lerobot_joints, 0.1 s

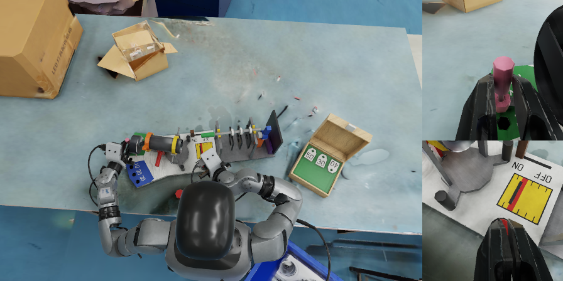R joints -54 -35 51 -30 96 44 -59, 260 33 79, 56 49 -67, 65 -76 0, 3. L joints 3 45 24 1 -36 18 -26, 317 322 64, 94 -15 -30, -15 -99 1, 15. Camera -30 9 983, 38 1 -92, 8 -100 2
{"right_j1.pos": -54.5, "right_j2.pos": -34.5, "right_j3.pos": 51.4, "right_j4.pos": -30.1, "right_j5.pos": 96.3, "right_j6.pos": 44.5, "right_j7.pos": -59.4, "right_grip.pos": 4, "left_j1.pos": 2.9, "left_j2.pos": 45.3, "left_j3.pos": 24.2, "left_j4.pos": 1.3, "left_j5.pos": -35.5, "left_j6.pos": 17.9, "left_j7.pos": -26.5, "left_grip.pos": 19}

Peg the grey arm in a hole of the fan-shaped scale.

{"right_j1.pos": -54.5, "right_j2.pos": -34.5, "right_j3.pos": 51.4, "right_j4.pos": -30.1, "right_j5.pos": 96.3, "right_j6.pos": 44.5, "right_j7.pos": -59.4, "right_grip.pos": 3, "left_j1.pos": -1.2, "left_j2.pos": 45.7, "left_j3.pos": 21.9, "left_j4.pos": 4.3, "left_j5.pos": -34.4, "left_j6.pos": 18.2, "left_j7.pos": -25.6, "left_grip.pos": 0}
